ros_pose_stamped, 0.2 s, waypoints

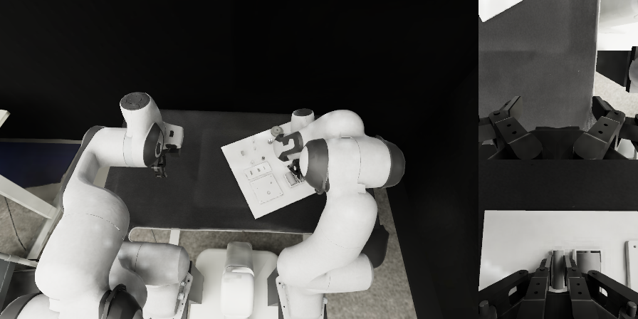R 431 -281 49, -31 -15 -94, -43 90 0, 13. L 329 243 318, 1 0 -100, -100 0 -1, 85. Camera -122 -15 1177, 48 1 -88, 3 -100 1
right_pose: {position: {x: 0.4311, y: -0.2812, z: 0.0489}, orientation: {x: 0.217, y: -0.960, z: 0.039, w: 0.170}}
right_gripper: {position: 0.0134}
left_pose: {position: {x: 0.3290, y: 0.2427, z: 0.3180}, orientation: {x: -0.706, y: 0.708, z: -0.005, w: 0.004}}
left_gripper: {position: 0.0850}

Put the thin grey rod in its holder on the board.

right_pose: {position: {x: 0.4321, y: -0.2812, z: 0.0460}, orientation: {x: 0.217, y: -0.960, z: 0.039, w: 0.170}}
right_gripper: {position: 0.0000}
